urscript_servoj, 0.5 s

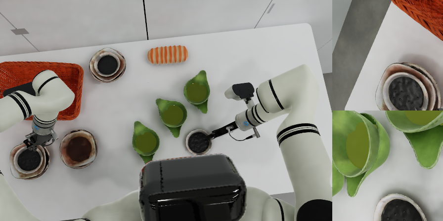R joints 73 105 -82 64 -91 -70 -271, 211 -153 23, -17 59 -79, 21 -76 -62, 12. L joints -53 -75 -24 -81 -75 90 99, 229 388 117, -26 44 -86, 43 -74 -51, 21. Camera 98 12 1032, 21 -2 -98, -10 -99 0
servoj([1.2702, 1.8349, -1.4338, 1.1086, -1.5954, -1.2196, -4.7351]) # right
rq_move(206) # right
servoj([-0.9177, -1.3091, -0.4263, -1.4159, -1.3157, 1.5669, 1.7320]) # left
rq_move(164) # left

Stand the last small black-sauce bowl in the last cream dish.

servoj([1.2935, 1.6407, -1.5456, 1.1852, -1.7054, -1.3976, -4.4764]) # right
rq_move(145) # right
servoj([-0.8798, -1.2717, -0.5417, -1.7856, -1.3093, 1.4522, 1.5249]) # left
rq_move(161) # left
